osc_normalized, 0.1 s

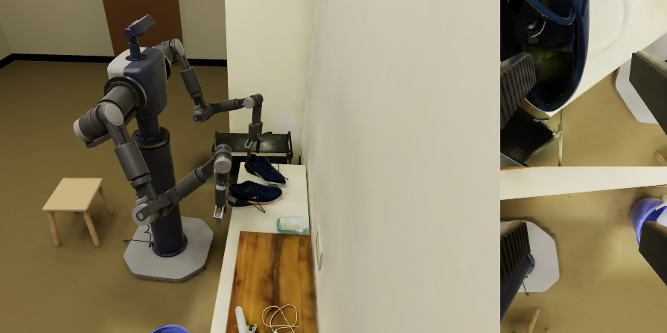R 441 -415 263, -7 1 -100, -3 -100 -1, 74. L 476 264 132, -6 -9 -99, -54 -83 11, 65. Camera 723 -1500 1331, -12 80 -59, 99 15 0

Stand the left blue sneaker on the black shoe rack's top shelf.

[0.000, 0.000, 0.000, 0.000, 0.000, 0.000, -0.98, -0.006, 0.001, -0.031, 0.002, -0.004, 0.002, -0.06]
